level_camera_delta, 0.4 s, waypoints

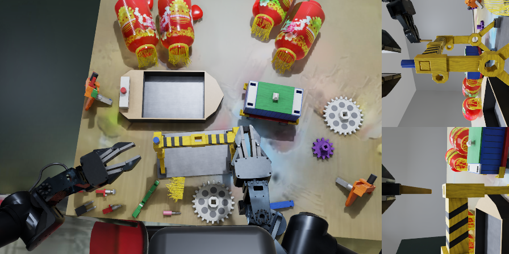R 128 869 198, -7 26 96, -100 -2 -7, 16. L -145 936 164, 90 -1 44, -44 -1 90, 29. Camera 1162, 0 97 24, 100 0 0

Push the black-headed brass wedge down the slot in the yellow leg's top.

R499506499500500500484 L500500500500500500502
